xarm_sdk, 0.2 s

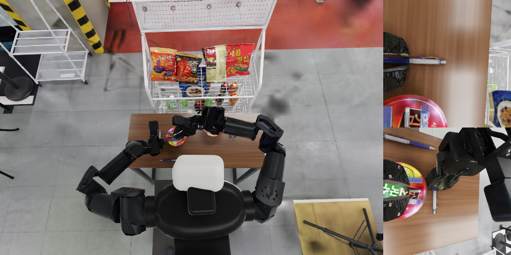R 415 102 115, 2 59 -81, 100 -2 0, 17. L 405 201 30, 38 0 -92, -1 -100 0, 16. Camera -11 23 1354, 35 -1 -94, -6 -100 -1
right.set_servo_cartesian([414.5, 101.8, 115.0, 179.7, -36.3, 88.8])
right.set_gripper_position(154)
left.set_servo_cartesian([405.3, 201.3, 30.1, -179.8, -22.6, -0.5])
left.set_gripper_position(151)

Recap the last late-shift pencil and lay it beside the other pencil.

right.set_servo_cartesian([414.5, 101.6, 115.0, 179.7, -36.3, 88.8])
right.set_gripper_position(157)
left.set_servo_cartesian([405.5, 200.0, 35.3, -180.1, -22.8, -0.5])
left.set_gripper_position(158)
